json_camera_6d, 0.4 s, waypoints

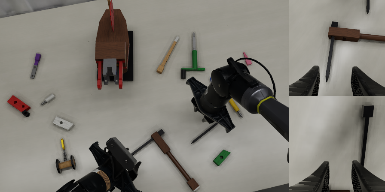R 157 46 863, -10 38 92, 59 77 -25, 27. L -35 161 817, 47 -20 86, 68 71 -20, 40. Camera 904, 0 -33 -94
{"right": {"position": [0.157, 0.046, 0.863], "rotation": [0.803, -0.517, 0.296, 0.588, 0.769, -0.253], "gripper": 0.027}, "left": {"position": [-0.035, 0.161, 0.817], "rotation": [0.567, -0.677, -0.469, 0.677, 0.707, -0.203], "gripper": 0.040}}

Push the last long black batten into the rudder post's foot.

{"right": {"position": [0.218, 0.043, 0.872], "rotation": [0.800, -0.564, 0.203, 0.600, 0.754, -0.269], "gripper": 0.027}, "left": {"position": [-0.033, 0.161, 0.821], "rotation": [0.573, -0.674, -0.465, 0.671, 0.712, -0.206], "gripper": 0.032}}
